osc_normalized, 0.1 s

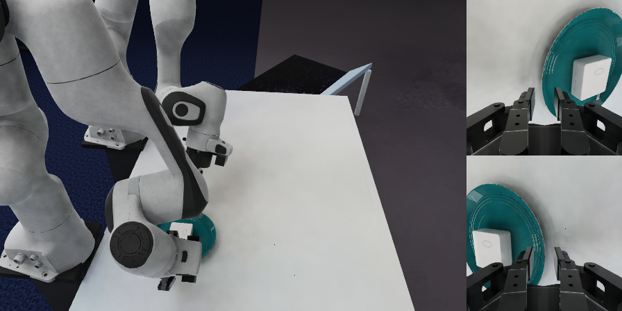R 295 -272 40, 1 47 -89, 0 -89 -47, 24. L 290 -72 47, -18 -49 -85, -1 -87 50, 23. Camera 482 -734 792, -7 76 -65, 100 10 0

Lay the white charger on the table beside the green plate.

[0.003, 0.005, -0.002, 0.018, 0.002, 0.012, 0.38, 0.001, -0.013, 0.011, 0.030, -0.011, 0.001, 0.05]
